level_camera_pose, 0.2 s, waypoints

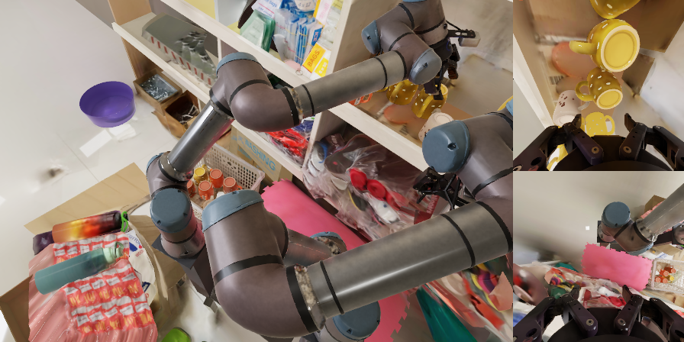R 420 646 339, -1 100 0, -88 0 48, 88. L 564 629 725, 55 80 -24, 63 -21 75, 88. Camera 1723, 0 82 57, 100 0 0
R605662335499600500412500548088 L641657431555580476563479575088

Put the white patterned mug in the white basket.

L641657431555580476563479574088
